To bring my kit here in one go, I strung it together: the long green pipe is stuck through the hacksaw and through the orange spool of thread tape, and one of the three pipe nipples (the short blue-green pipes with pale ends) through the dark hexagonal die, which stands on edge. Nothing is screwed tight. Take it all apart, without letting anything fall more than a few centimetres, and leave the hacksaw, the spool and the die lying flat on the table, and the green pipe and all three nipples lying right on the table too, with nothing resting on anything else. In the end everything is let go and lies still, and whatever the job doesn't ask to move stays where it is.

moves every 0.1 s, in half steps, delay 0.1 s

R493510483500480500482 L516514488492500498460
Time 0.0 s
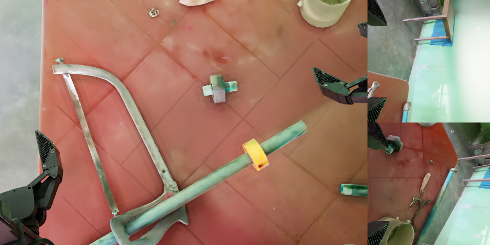C576 R561694334445559560573497569108e616681223 L428690294469523592595499532109e480687158

R483522467500462500482 L535528478487498496460
R491540457497452497485 L560544465477498493460
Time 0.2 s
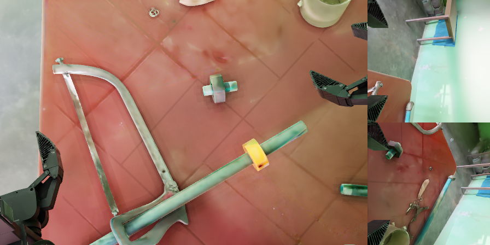C576 R559694331439557554565497576101e619679222 L430691292469526591595499532095e481687157

R487544450497444497493 L575558455472498489460e497486465
R489546448497442497500e569452522 L585562452470498488475e494486467
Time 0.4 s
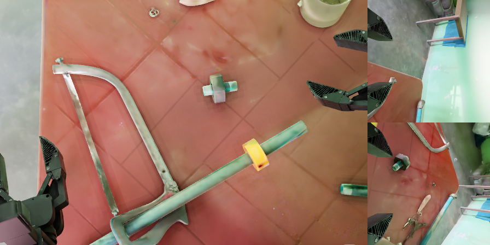C576 R556697326429558541548497587091e626675221 L436697288469535588594499534066e482686155

R486546447497442497500e559458538 L589570447468498490485
R486548447497442497500 L592570450472498489495
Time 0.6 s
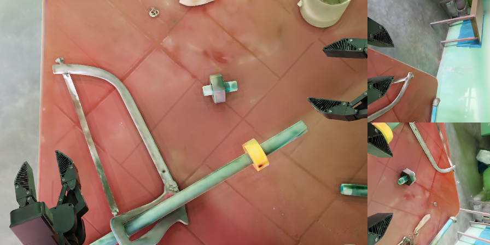C576 R554701321422558524528497596090e632671224 L444704283469547583594500535049e482684152

R480548445496442499500 L589574451474498489500
R478550445496442499500 L580576454476498490500e512488476
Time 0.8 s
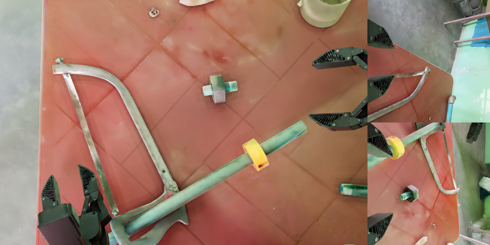C576 R552706315419559506506498600090e636668229 L452711278469556577593500537047e486684150

R477552442498440499500 L572572458482500492500e500486473
R475562441498444499500 L550558468487502496500
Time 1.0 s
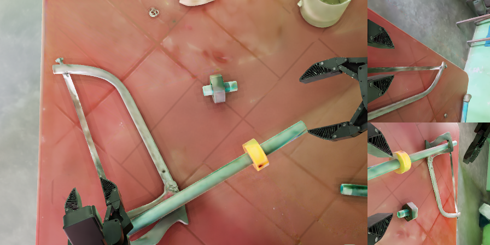C576 R550711308420558488484499599090e638667236 L460718274471562573593500538046e488683148

R471568440499446497500 L540546475491500495500
R476556450498460499500 L519522487
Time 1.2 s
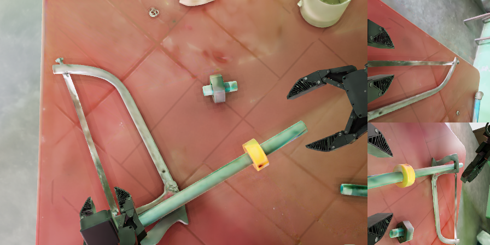C576 R547717302424559472464499593090e637667243 L465723271472565570593500537046e488681146

R481542467498474499500 L509510492e478498495
R490524484498488499500 Le475502500
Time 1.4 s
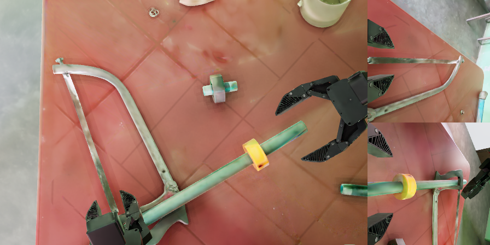C576 R545722297429559462453500588090e635668247 L467725269472566569593499538046e488681145

R497506497
hold
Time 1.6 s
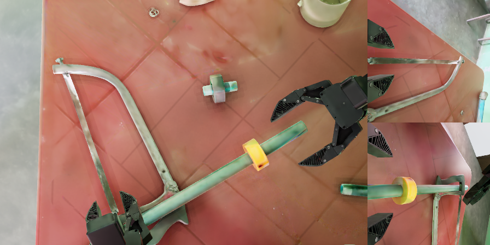C576 R544724295430558459450500586090e634669249 L466725269472566569593500538046e486681144

hold
hold
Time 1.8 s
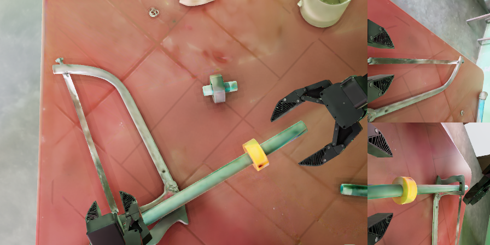C576 R544724296430558459450500586090e634669249 L466725269472566569593500538046e486681144

hold
R480512491503500499490 L491514520498500499492
R459522485503500499490 L481528540500502500492
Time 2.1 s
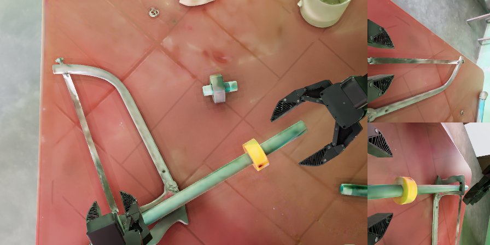C576 R544725296430559459450500587089e634669249 L466726270472567569593500537046e486681145

R451522476500500500492 L476530547502502501494
R456522480 L476532543
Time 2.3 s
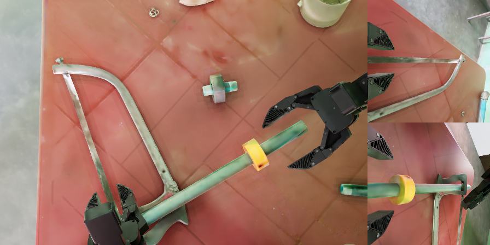C576 R540727294431560460450500587082e633670249 L465729274473567569593499537040e484683149

R464520482 L482528536e466516535
R468520483 L488524532e463510530
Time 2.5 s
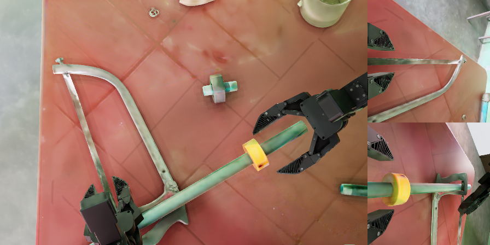C576 R536730292431560460450500586081e631672248 L463733278473567569593499537039e482685153

R482512492500500500460 L491514516499500502462
R494502498500500500460 L496502505499500502462
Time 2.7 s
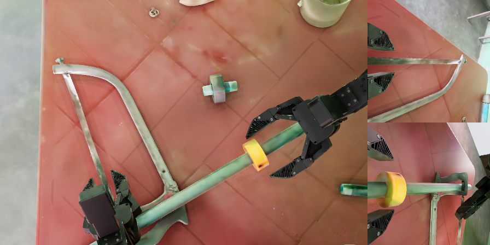C576 R534731290431560460450500586077e630673248 L461735281473567569593500537033e479686155

R499500502500502500460 L500500500500500500473
R500500500500500500460 L500500500500500500487e489500501
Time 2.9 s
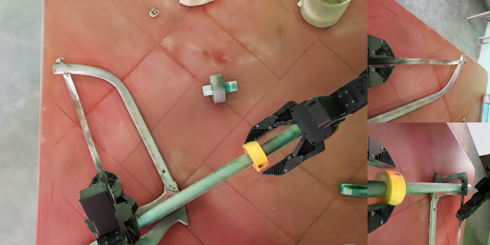C576 R533732290431560460450500586057e629673248 L461735281473567569593500537014e479686156

R500500500500500500460 L498500499500500500487e489500501
R498500499500500500460 L498500499500500500487
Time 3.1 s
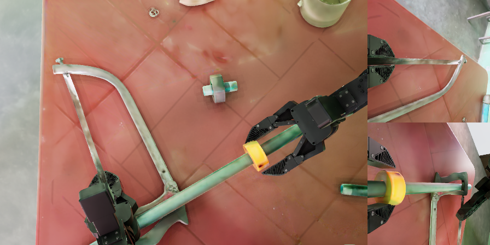C576 R533732290431560460450500587057e629673248 L461735281473567569593500537014e478686156

hold
R523498514
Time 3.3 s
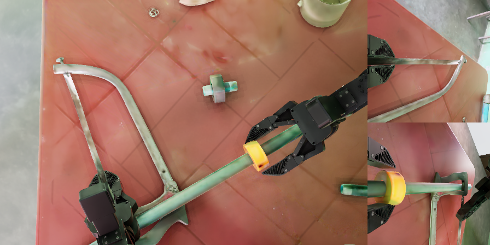C576 R533732290431560460450500587057e629673248 L461735281473567569593500537014e478686156

R548494528
R572494542
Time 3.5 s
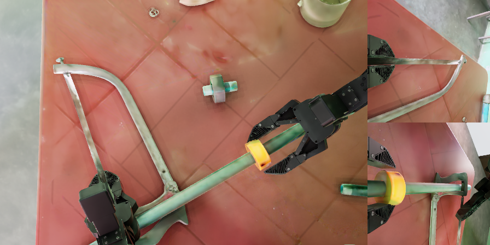C576 R536731292430559459449500586057e630672248 L461735281473567569593500537014e478686156

R581492547
R585492550
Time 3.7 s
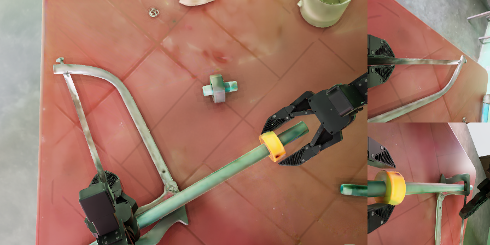C576 R543730296431559459449500586057e632671250 L461735281473567569593500537014e478686156

R584494552
R578488552505498491490
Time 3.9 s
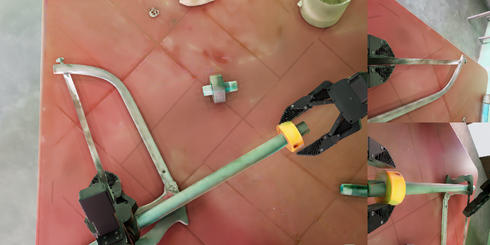C576 R552729300431559459449500586057e634669252 L461735281473567569593500537014e478686156

R569480552512496483490
R544468546523488468490e543432541
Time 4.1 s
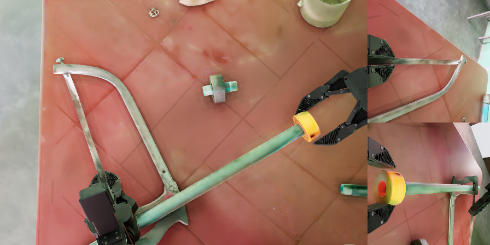C576 R559728305434563460448500586057e635665255 L461735281473567569593500537014e478686156

R522464535531480455490e545418548
R508470528537474451490
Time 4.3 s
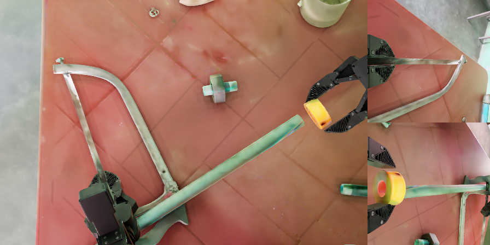C576 R563725311445575464445500583057e639659259 L461735281473567569593500537014e478686156

R500484527538478453490
R493490529539478456490
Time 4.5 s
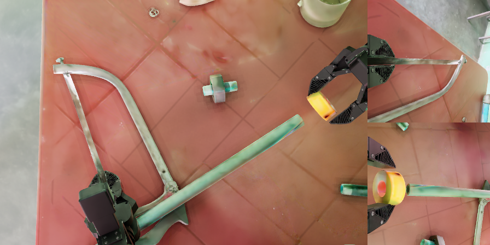C576 R565723314463588471438499579057e642653264 L461735281473567569593499537014e478686156

R491494533539476458490
R490502532541476459490
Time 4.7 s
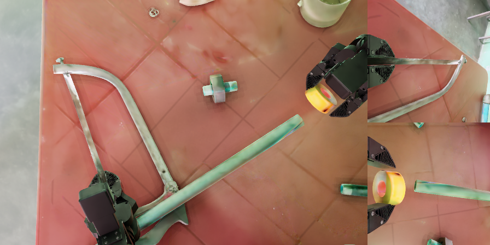C576 R565723318480596483432499574057e641649269 L461735281473567569593499537014e478686156

R491506535542476461490
R488514532543476464490
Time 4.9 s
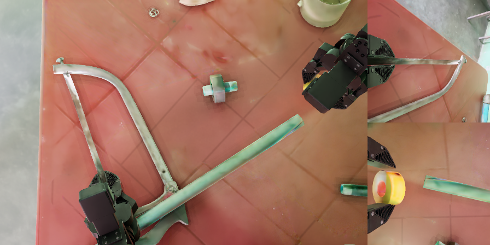C576 R565723322497600498426499568057e639648274 L461735281473567569593499537014e478686156

R490520532545478466490
R488530524542478467490e462536515
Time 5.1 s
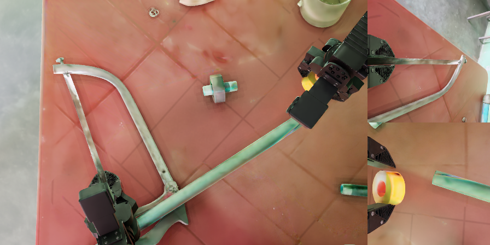C576 R565725327510598516421499561057e636651276 L461735281473567569593499537014e478686156

R492536525541480469490e461540509
R492550512526486479490
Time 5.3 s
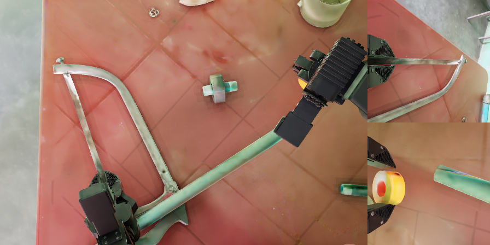C576 R564727331520592533417498555057e632655277 L461735281473567569593499537014e478686156

R495564496510494489490
R499560497506496494490
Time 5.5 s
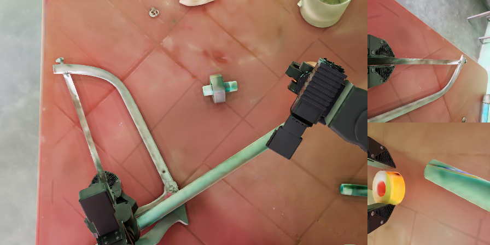C576 R564733332525588541414500552057e629659277 L461735281473567569593499537014e478686156

R499556496505498497490
R502536494503500499522
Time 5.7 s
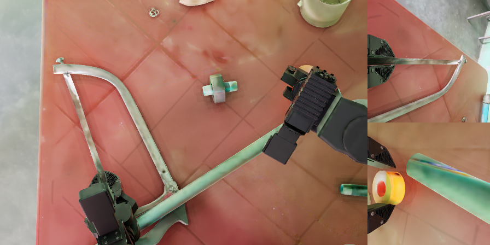C576 R563738332525586544414500550057e627662275 L461735281473567569593499537014e478686156

R502516494498500499522
R502504501500500500519
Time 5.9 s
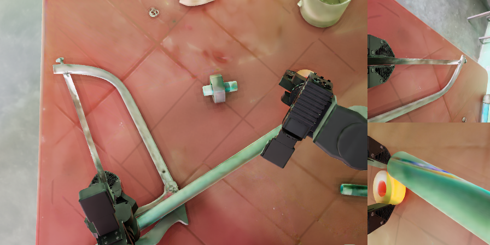C576 R564741331526586544414500550064e626663274 L461735281473567569593499537014e478686156

R502502501500500500508
hold
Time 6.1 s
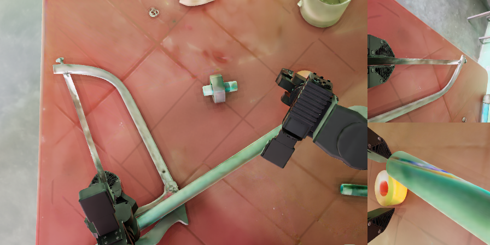C576 R563742331525586544414500550077e626663274 L461735281473567569593500537014e478686156

hold
hold
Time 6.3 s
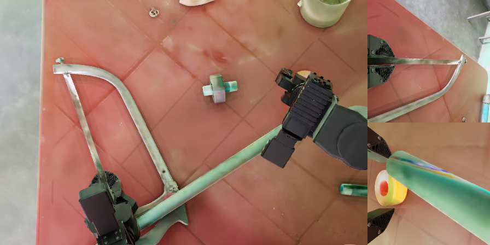C576 R563742331525586544413500550077e627663274 L461735281473567569593500537014e478686156

R495470488
R488438477
R462420460484508516478
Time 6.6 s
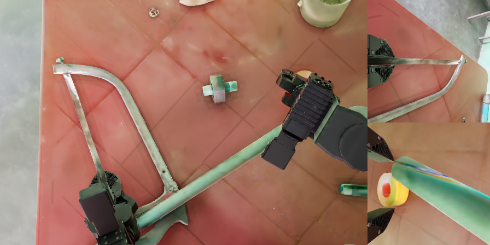C576 R563738329526586544414501551077e627662275 L461735281473567569593500537014e478686156

R446418445472516529478
R439418449469520536483
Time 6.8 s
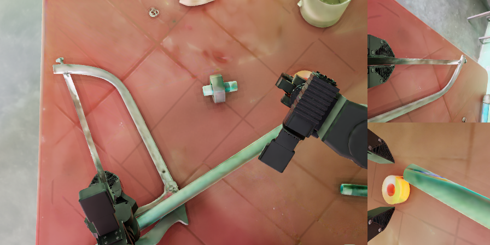C576 R559731323522591534416499554067e628661276 L461735281473567569593500537014e478686156

R437428442464520541493
R437444440462522540500e509480511
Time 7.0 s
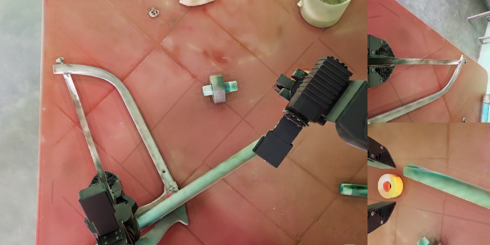C576 R552723317510597520421496561057e628660277 L461735281473567569593500537014e478686156

R437456440462522538500e508486509
R436474437464522539500
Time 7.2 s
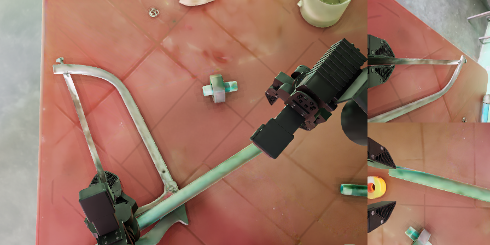C576 R546718309497600505427495568056e629659277 L461735281473567569593500537014e478686156

R431492434464524541500
R432516423460522538500
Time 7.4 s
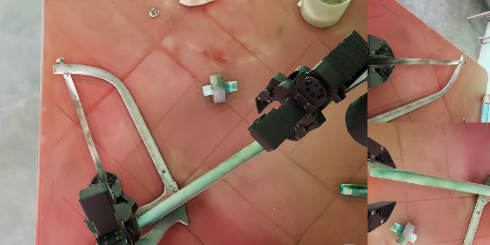C576 R539716303482598493434494575056e629660275 L461735281473567569593500537014e478686156

R434526424460522538500e498542442
R450526440468516527500e500532449
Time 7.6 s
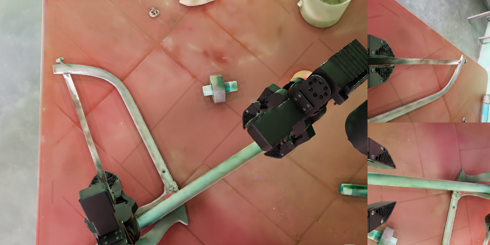C576 R531717295467592481441496580056e629665270 L461735281473567569593500537014e478686156

R467522458477512518500
R480510477488508511500
